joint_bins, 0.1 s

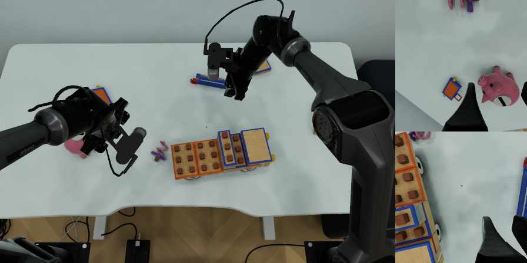R joints 19 131 -107 19 66 -74, 431 -84 156, -1 27 -96, 100 -8 -3, 28. L joints -26 94 -50 20 40 81, 295 208 171, 22 7 -97, -82 55 -15, 58. Camera -3 6 854, 40 -1 -92, 0 -100 1

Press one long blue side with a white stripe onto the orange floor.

123 137 119 136 128 123 71 128 128 128 128 128 128 150
